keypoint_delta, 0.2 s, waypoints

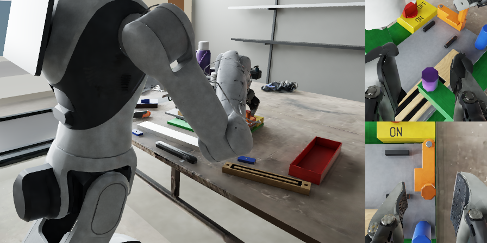R 264 335 1012, 41 76 50, 77 0 -63, 44. L 98 287 1070, 95 31 9, 9 1 -100, 45. Camera 445, 0 36 93, 100 0 0

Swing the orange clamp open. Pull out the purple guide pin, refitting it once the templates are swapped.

R499521500506499493492499505 L508531494504482508504483498
